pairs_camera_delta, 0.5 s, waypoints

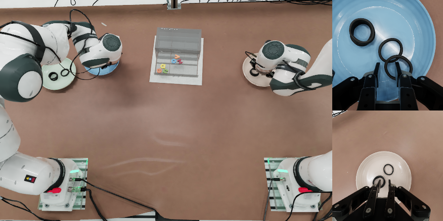R 486 -200 1107, 30 3 95, 73 63 -25, 28. L -302 -261 1175, -26 0 96, 73 -65 20, 28. Camera 1046, -3 -32 -95

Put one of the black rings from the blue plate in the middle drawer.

R: position x=-1 y=+5 z=+16 rotation rx=+0.0 ry=-0.2 rz=+0.0 grip=+1 | L: position x=+0 y=+0 z=+0 grip=+1
